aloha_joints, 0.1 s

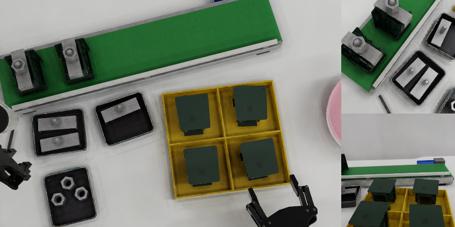R joints -54 121 -140 -76 16 -34 -20, 219 -145 69, 89 7 -44, 8 -100 0, 62. L joints -38 -69 136 88 -79 -56 13, 347 232 119, 15 -20 -97, -79 -61 0, 24. Camera 166 35 950, 23 -5 -97, -22 -97 0
[-0.663, -1.202, 2.380, 1.539, -1.377, -0.980, 0.231, 0.39, -0.948, 2.115, -2.444, -1.323, 0.277, -0.588, -0.346, 1.00]

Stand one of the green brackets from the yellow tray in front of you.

[-0.653, -1.193, 2.383, 1.548, -1.376, -0.979, 0.258, 0.39, -0.928, 2.138, -2.446, -1.253, 0.276, -0.635, -0.342, 1.00]
